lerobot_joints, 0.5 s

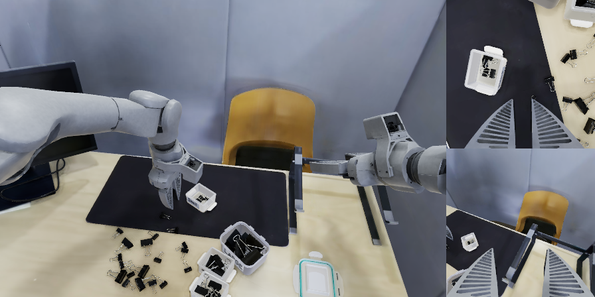R joints -49 -73 -14 -123 113 -64 -32, 595 -211 290, 70 32 -64, 42 -91 0, 88. L joints -21 25 133 -70 -33 14 -57, 621 190 62, 9 1 -100, -95 30 -8, 27. Camera 20 12 800, 76 5 -65, 9 -100 3
{"right_j1.pos": -48.7, "right_j2.pos": -72.8, "right_j3.pos": -13.8, "right_j4.pos": -122.7, "right_j5.pos": 112.5, "right_j6.pos": -64.0, "right_j7.pos": -32.1, "right_grip.pos": 74, "left_j1.pos": -20.6, "left_j2.pos": 25.2, "left_j3.pos": 133.0, "left_j4.pos": -70.0, "left_j5.pos": -33.5, "left_j6.pos": 14.4, "left_j7.pos": -57.4, "left_grip.pos": 23}

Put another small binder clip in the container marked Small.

{"right_j1.pos": -48.7, "right_j2.pos": -72.8, "right_j3.pos": -13.8, "right_j4.pos": -122.7, "right_j5.pos": 112.5, "right_j6.pos": -64.0, "right_j7.pos": -32.1, "right_grip.pos": 75, "left_j1.pos": -20.7, "left_j2.pos": 25.5, "left_j3.pos": 135.8, "left_j4.pos": -64.2, "left_j5.pos": -40.0, "left_j6.pos": 14.3, "left_j7.pos": -62.1, "left_grip.pos": 24}
